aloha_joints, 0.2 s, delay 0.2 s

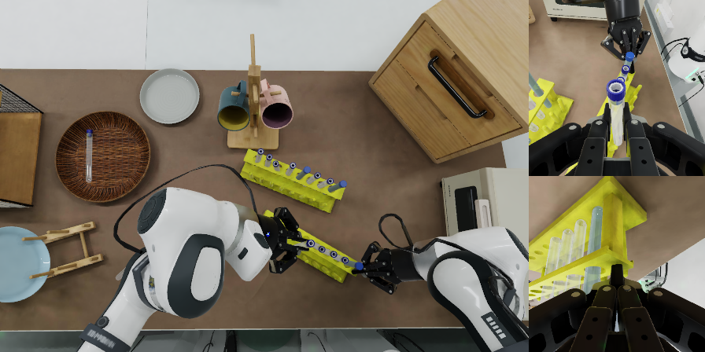R joints 1 -16 0 -150 42 111 50, 342 -224 104, -22 62 -75, -94 -33 1, 0. L joints -10 0 -24 -119 -57 120 90, 419 -62 243, -19 -71 -67, -98 12 15, 15. Camera 464 36 897, 16 -3 -99, -1 -100 2
[-0.177, -0.009, -0.426, -2.075, -0.994, 2.086, 1.570, 0.17, 0.017, -0.282, 0.001, -2.612, 0.730, 1.942, 0.878, 0.00]

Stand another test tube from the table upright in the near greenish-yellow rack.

[-0.177, 0.086, -0.430, -2.043, -1.133, 2.062, 1.911, 0.00, 0.018, -0.277, 0.005, -2.637, 0.729, 1.968, 0.858, 0.00]
